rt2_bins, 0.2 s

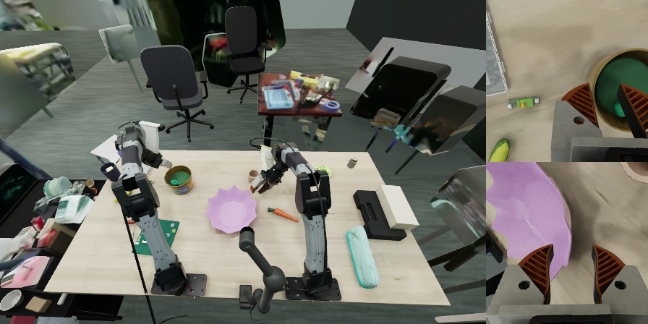R 374 -51 88, -26 59 -77, 41 -65 -64, 50. L 477 408 145, 37 -17 -91, -34 -94 4, 35. Camera -130 -7 877, 66 3 -75, 3 -100 -1

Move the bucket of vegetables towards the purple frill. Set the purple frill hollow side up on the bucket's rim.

0 127 129 126 127 129 129 141 128 128 126 127 129 128 175
